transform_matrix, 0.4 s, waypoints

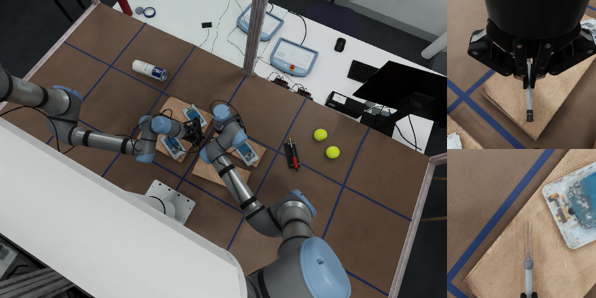R 515 -83 61, 0 0 -100, -78 -63 0, 7. L 445 -1 89, 33 -41 -85, -78 -63 0, 0. Camera 143 -292 1247, 25 13 -96, 48 -88 0
right matrix: 0.631 -0.776 -0.001 0.515 -0.776 -0.631 -0.005 -0.083 0.003 0.004 -1.000 0.061; gripper: 0.007
left matrix: 0.532 -0.779 0.332 0.445 -0.660 -0.627 -0.414 -0.001 0.531 0.001 -0.847 0.089; gripper: 0.000

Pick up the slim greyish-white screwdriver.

right matrix: 0.632 -0.775 0.000 0.515 -0.775 -0.632 -0.004 -0.084 0.003 0.003 -1.000 0.041; gripper: 0.000
left matrix: 0.531 -0.780 0.332 0.445 -0.660 -0.626 -0.415 -0.001 0.531 0.002 -0.847 0.089
